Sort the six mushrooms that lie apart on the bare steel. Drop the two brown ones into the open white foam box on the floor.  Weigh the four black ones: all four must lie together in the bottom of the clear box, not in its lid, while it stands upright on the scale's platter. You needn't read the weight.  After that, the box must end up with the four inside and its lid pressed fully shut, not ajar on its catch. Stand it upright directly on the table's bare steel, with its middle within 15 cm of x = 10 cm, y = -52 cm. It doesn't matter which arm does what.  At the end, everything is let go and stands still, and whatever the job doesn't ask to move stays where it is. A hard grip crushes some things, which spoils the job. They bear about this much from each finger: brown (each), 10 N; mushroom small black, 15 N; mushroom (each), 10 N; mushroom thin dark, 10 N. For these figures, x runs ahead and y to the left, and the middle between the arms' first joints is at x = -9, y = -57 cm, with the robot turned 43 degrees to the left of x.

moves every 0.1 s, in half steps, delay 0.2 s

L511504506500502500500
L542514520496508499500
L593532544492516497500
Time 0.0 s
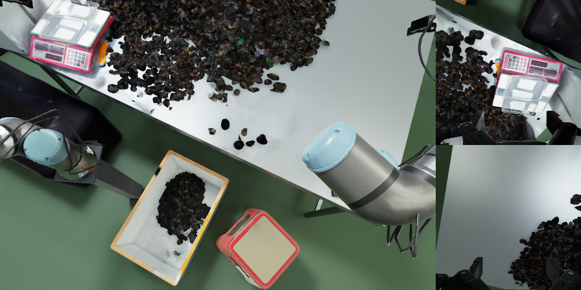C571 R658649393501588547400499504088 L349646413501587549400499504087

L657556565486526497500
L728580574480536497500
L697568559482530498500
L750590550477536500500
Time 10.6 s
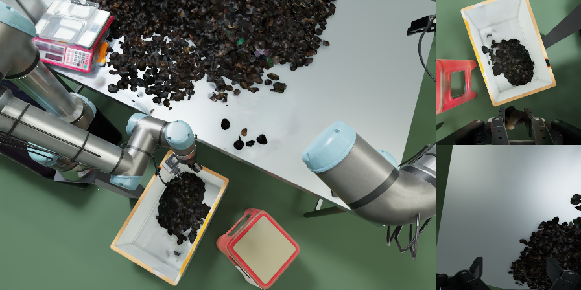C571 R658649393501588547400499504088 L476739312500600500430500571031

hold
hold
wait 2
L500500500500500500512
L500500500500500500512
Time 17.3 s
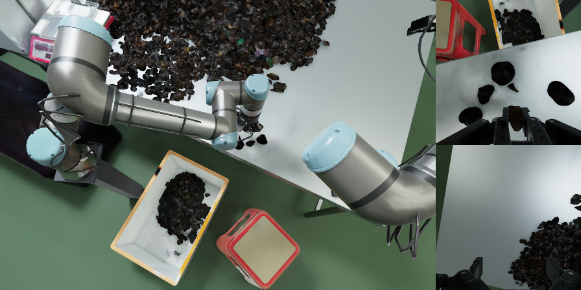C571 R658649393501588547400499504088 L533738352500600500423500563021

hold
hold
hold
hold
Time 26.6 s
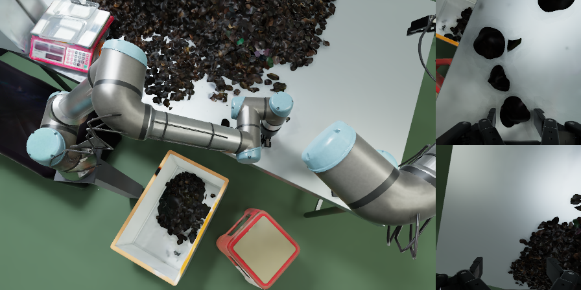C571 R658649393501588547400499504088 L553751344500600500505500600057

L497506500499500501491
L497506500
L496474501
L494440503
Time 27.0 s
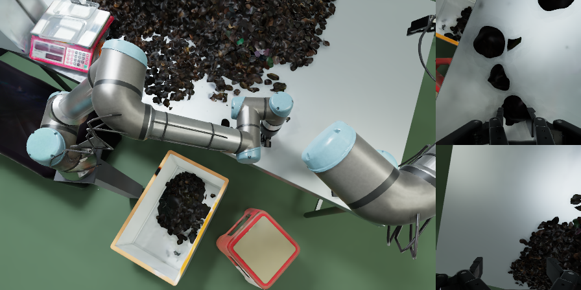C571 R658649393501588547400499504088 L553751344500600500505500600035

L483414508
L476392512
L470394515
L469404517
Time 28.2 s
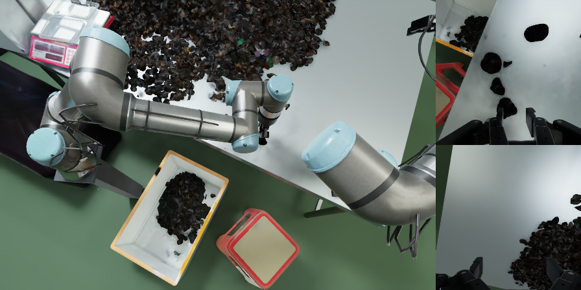C571 R658649393501588547400499504088 L547732347500600499505501600035

hold
hold
hold
hold
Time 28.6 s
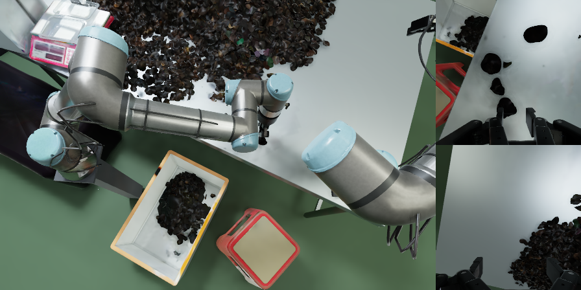C571 R658649393501588547400499504088 L547731347500600499505501600035

L506512497501500499521
L510522493501500499521
L516534490501500499521
L517542486501500501521
L517546486501500501510
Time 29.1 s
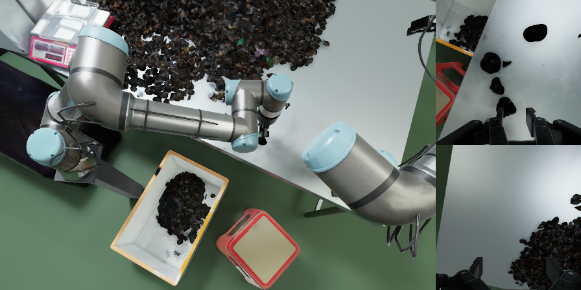C571 R658649393501588547400499504088 L548733347500600500505500600052

L517546486
L516542487
L514542489
L513538490
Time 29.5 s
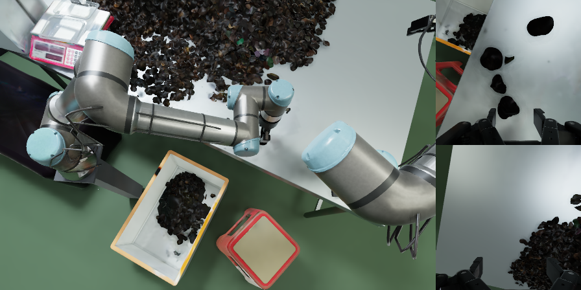C571 R658649393501588547400499504088 L550738345500600500505500600057

L513536490
L511532492
L510528493
L510526493
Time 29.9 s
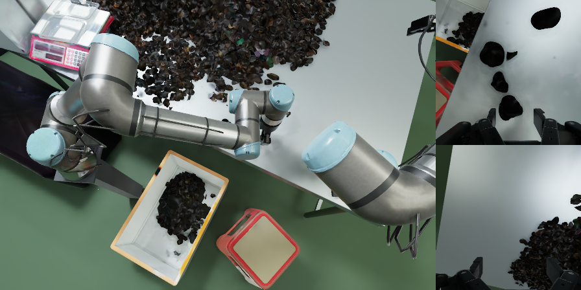C571 R658649393501588547400499504088 L551742344500600501505500600057

L509524494
L509520494
L506518494
L504516496
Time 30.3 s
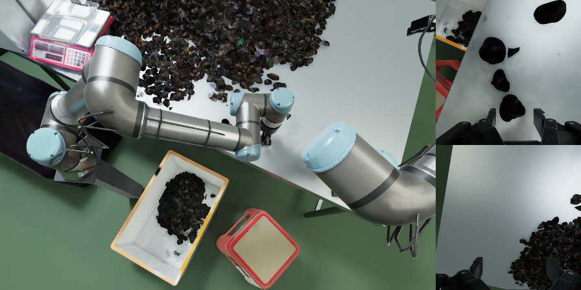C571 R658649393501588547400499504088 L552745344500600501505500600057

L503516497
L503516497
L501516499
L500516497
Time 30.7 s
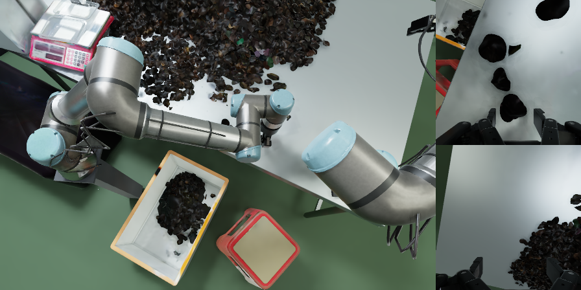C571 R658649393501588547400499504088 L552747344500600500505499600057

L500516497
L500514497
L500514497
L500514497
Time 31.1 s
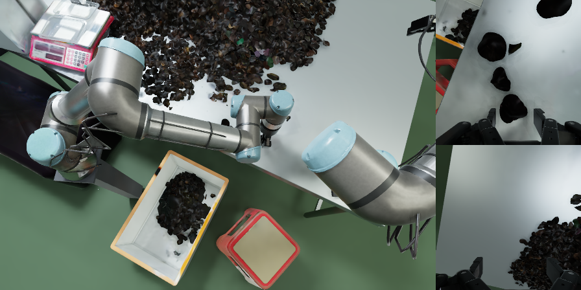C571 R658649393501588547400499504088 L552748344500600501505499600057

L499514499
L499512499
L499512499
L500512500
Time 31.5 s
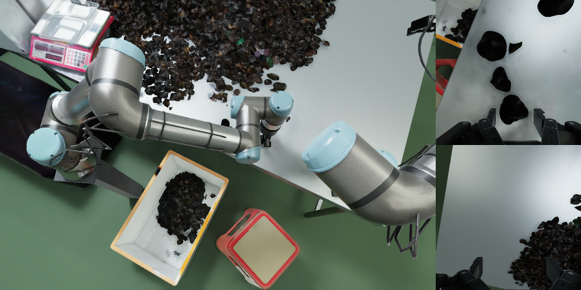C571 R658649393501588547400499504088 L552749344500600501505499600057

L501512499
L501514499
L501512499
L501510499
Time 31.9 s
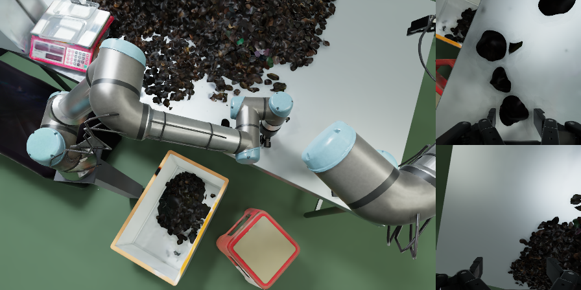C571 R658649393501588547400499504088 L552750344500600501505499600057

L499508499
L499506499
L499504499
hold
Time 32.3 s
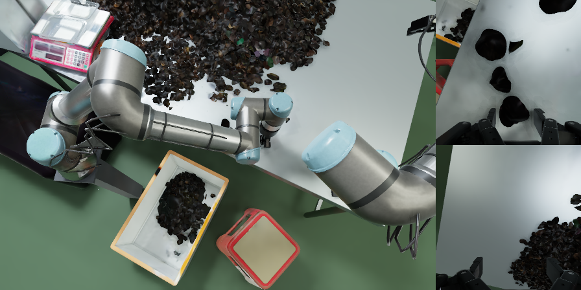C571 R658649393501588547400499504088 L552751344500600501505499600057

hold
hold
hold
hold
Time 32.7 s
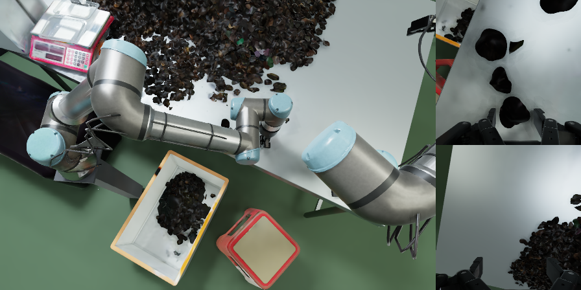C571 R658649393501588547400499504088 L552751343500600501505499600057

L500500500500500500478
L501500499500500500478
L501500499500500500478
hold
L500500500500500500490
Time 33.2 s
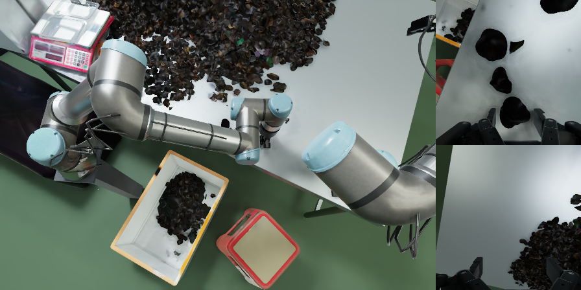C571 R658649393501588547400499504088 L552751343500600501505499600045

hold
L499468501
L497436503
L486410508
L476390512
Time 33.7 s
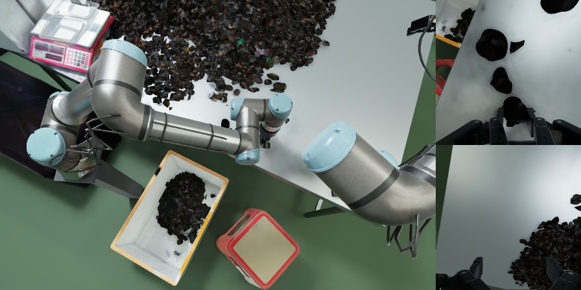C571 R658649393501588547400499504088 L552750343499600501505500600035

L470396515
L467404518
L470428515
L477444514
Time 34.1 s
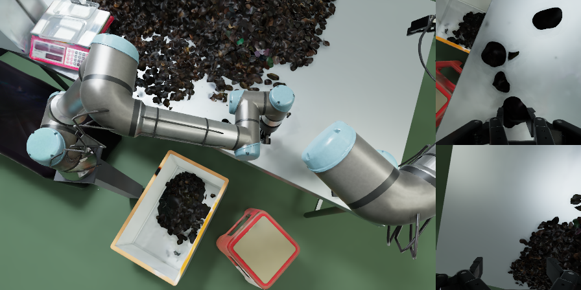C571 R658649393501588547400499504088 L549738344500600501505499600035

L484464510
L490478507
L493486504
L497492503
